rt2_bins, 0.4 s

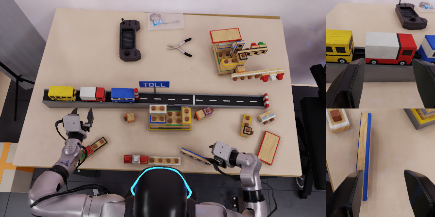R 214 -176 61, 26 68 -69, 94 -33 2, 44. L 331 308 144, 97 2 -26, 2 -100 0, 51. Camera 49 -6 985, 34 2 -94, 6 -100 0

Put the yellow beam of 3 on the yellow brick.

0 144 104 132 76 145 131 83 128 128 128 128 128 128 95
